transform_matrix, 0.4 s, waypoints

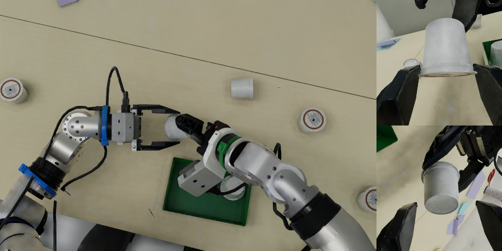R 294 10 144, 28 66 -70, 12 70 71, 61. L 296 46 104, 31 -95 -7, -92 -29 -26, 51. Camera 133 -35 846, 23 7 -97, 31 -95 0
right matrix: -0.953 0.119 0.279 0.294 0.280 0.699 0.658 0.010 -0.117 0.705 -0.699 0.144; gripper: 0.061
left matrix: -0.225 -0.923 0.313 0.296 -0.146 -0.285 -0.947 0.046 0.963 -0.259 -0.071 0.104; gripper: 0.051

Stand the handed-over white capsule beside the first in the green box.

right matrix: -0.954 0.128 0.270 0.297 0.279 0.704 0.653 0.020 -0.107 0.698 -0.708 0.128
left matrix: -0.226 -0.924 0.308 0.296 -0.147 -0.281 -0.949 0.046 0.963 -0.260 -0.072 0.104; gripper: 0.040
